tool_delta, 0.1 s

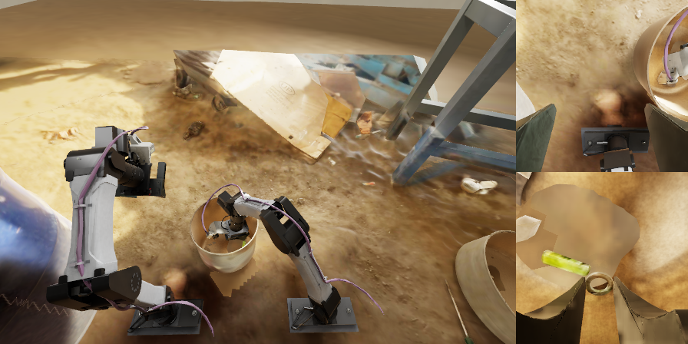R -57 880 393, -15 98 -16, -36 10 93, 26. L -333 535 378, 0 87 49, 100 0 1, 87. Camera 923, 1 75 66, 100 -2 0

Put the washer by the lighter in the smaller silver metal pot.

R501495502500498501493 L500500500500500500500
